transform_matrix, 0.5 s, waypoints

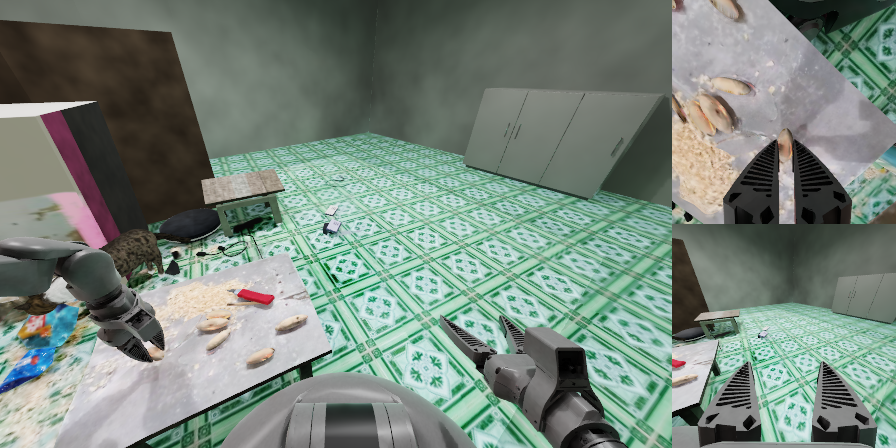R 343 -271 239, 93 0 -37, 0 -100 0, 119. L 374 522 54, 3 4 -100, -93 37 -2, 24. Base. Camera 37 27 689, 84 0 -54, 0 -100 0
right matrix: 0.367 0.000 0.930 0.343 0.002 -1.000 -0.001 -0.271 0.930 0.002 -0.367 0.239; gripper: 0.119
left matrix: -0.374 -0.927 0.032 0.374 -0.927 0.375 0.035 0.522 -0.045 -0.016 -0.999 0.054; gripper: 0.024
base: 0.000 0.000 0.000

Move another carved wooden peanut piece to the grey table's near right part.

left matrix: 0.188 -0.980 0.066 0.433 -0.982 -0.189 -0.005 0.353 0.017 -0.064 -0.998 0.081; gripper: 0.019
base: 0.000 0.000 0.001
